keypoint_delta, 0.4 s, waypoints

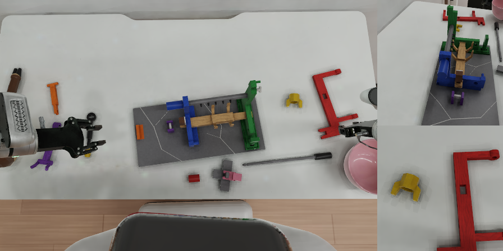R 422 774 165, -1 96 26, 97 -5 23, 34. L -229 670 126, 70 68 21, 28 0 -96, 31. Camera 861, -2 98 22, 100 2 0

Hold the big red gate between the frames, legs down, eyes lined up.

R491555551492499500501500502 L500500500501500496499500504
